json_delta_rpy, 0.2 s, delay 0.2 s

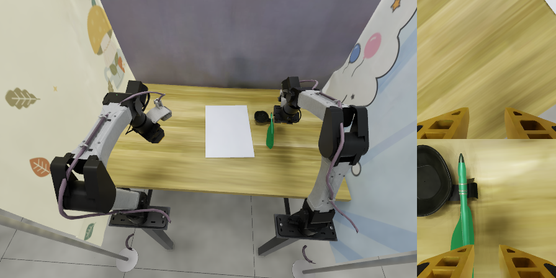R 437 -249 71, 31 -2 -95, -5 -100 0, 19. L 259 263 168, 25 -18 -95, -60 -80 0, 28. Camera -192 41 831, 56 3 -83, 6 -100 1

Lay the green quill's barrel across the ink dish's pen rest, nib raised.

{"right": {"position": {"x": -12.1, "y": -16.7, "z": 19.3}, "rotation": {"roll": 0.2, "pitch": -0.1, "yaw": -0.1}}}
